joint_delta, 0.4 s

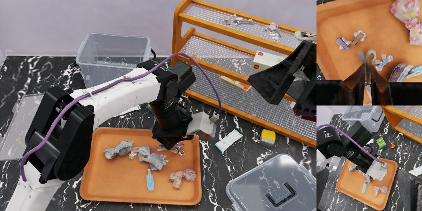R joints 5 47 63 -30 -21 27, 261 -205 362, 88 43 -21, 28 -82 -49, 92. L joints -42 136 117 -64 21 62, 335 -35 45, -14 -35 -93, -96 26 5, 6. Camera -115 -3 734, 65 0 -76, 1 -100 0

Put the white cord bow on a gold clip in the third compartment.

L564399500399495540494
